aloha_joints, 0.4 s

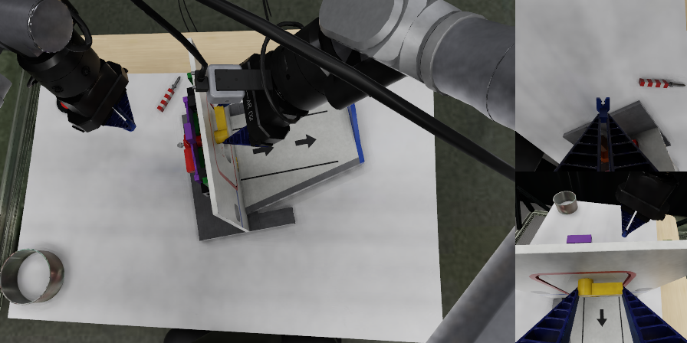R joints -80 -57 98 -80 26 -45 -12, 367 -63 210, -15 74 -65, 98 20 0, 55. L joints -54 18 -20 -49 41 93 4, 406 139 99, -16 -9 -98, 90 -41 -11, 9. Camera 155 -203 856, 21 13 -97, 3 -99 -13
[-0.941, 0.314, -0.350, -0.859, 0.723, 1.624, 0.072, 0.09, -1.403, -0.997, 1.716, -1.395, 0.458, -0.792, -0.205, 0.53]

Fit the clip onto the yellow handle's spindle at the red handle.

[-0.974, 0.371, -0.311, -0.785, 0.950, 1.720, -0.062, 0.00, -1.403, -0.997, 1.716, -1.395, 0.458, -0.792, -0.205, 0.13]
